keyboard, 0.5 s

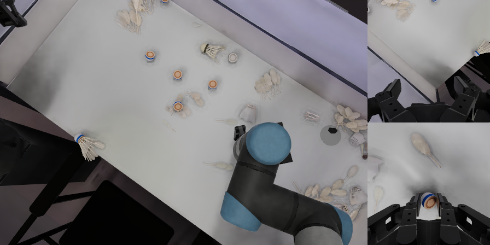R 152 836 61, 0 100 0, 21 0 -98, 26. L -324 560 338, -2 100 0, 21 0 -98, 85. Camera 865, 0 99 17, 100 0 0

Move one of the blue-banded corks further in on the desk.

R> a25 r62 w37 x26
